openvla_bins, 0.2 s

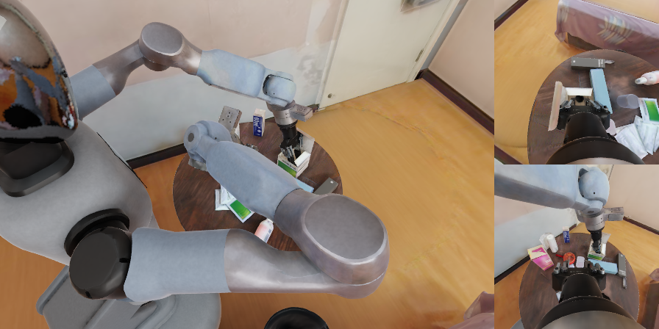R 3 -48 896, 29 0 96, 90 34 -27, 50. L 176 -4 1040, 26 75 61, -67 59 -45, 28. Camera 870, -1 -60 -80

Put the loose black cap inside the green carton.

128 128 128 128 128 128 124 128 127 128 128 128 128 102
